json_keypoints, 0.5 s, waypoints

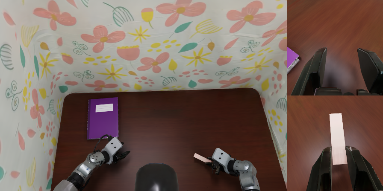R 239 -221 61, 34 65 -68, 87 -49 -3, 17. L 281 138 75, 51 -65 -56, -78 -62 1, 41. Camera -48 32 1135, 49 3 -87, 3 -100 -1
{"right": {"points": [197.6, -299.3, 142.3, 222.8, -212.0, 61.7, 255.1, -230.2, 60.7]}, "left": {"points": [219.5, 216.2, 141.9, 256.9, 118.7, 75.4, 304.8, 156.9, 74.5]}}

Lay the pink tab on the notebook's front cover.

{"right": {"points": [259.1, -162.0, 146.6, 257.8, -71.6, 66.8, 281.0, -74.6, 66.5]}, "left": {"points": [255.3, 189.7, 135.7, 248.3, 86.1, 68.4, 307.0, 100.2, 67.7]}}
